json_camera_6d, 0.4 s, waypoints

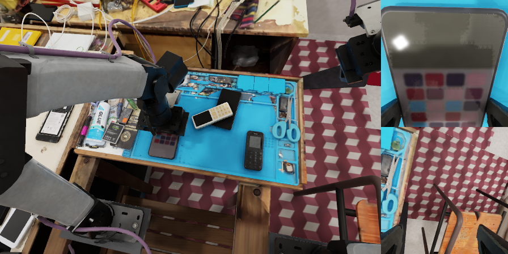R 338 -109 396, 32 18 93, 93 -23 -28, 68. L -68 9 590, 8 41 91, 98 14 -15, 77. Camera 560, -8 -39 -92
{"right": {"position": [0.338, -0.109, 0.396], "rotation": [-0.160, -0.957, 0.242, 0.932, -0.228, -0.282], "gripper": 0.068}, "left": {"position": [-0.068, 0.009, 0.590], "rotation": [0.190, -0.900, 0.393, 0.979, 0.140, -0.151], "gripper": 0.077}}

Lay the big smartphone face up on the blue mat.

{"right": {"position": [0.337, -0.109, 0.396], "rotation": [-0.160, -0.957, 0.243, 0.932, -0.227, -0.281], "gripper": 0.069}, "left": {"position": [-0.067, 0.000, 0.592], "rotation": [0.181, -0.908, 0.379, 0.980, 0.133, -0.150], "gripper": 0.064}}
